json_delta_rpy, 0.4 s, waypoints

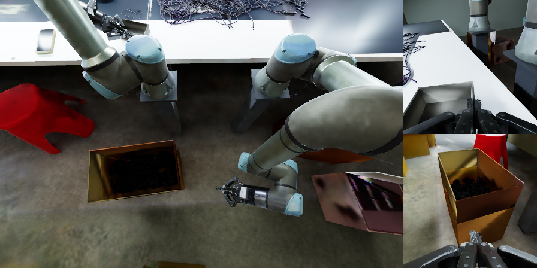R -462 -8 502, 19 76 -62, 97 -24 0, 0. L 263 403 667, -22 -88 -42, -95 28 -10, 4. Camera -445 103 1296, 30 -4 -95, -4 -100 3

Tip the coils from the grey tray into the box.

{"right": {"position": {"x": 0.0, "y": -0.1, "z": -0.1}, "rotation": {"roll": 0.1, "pitch": 0.0, "yaw": -0.1}}, "left": {"position": {"x": -0.9, "y": -1.0, "z": -1.5}, "rotation": {"roll": 0.0, "pitch": 0.1, "yaw": 0.0}, "grip": 0.03}}
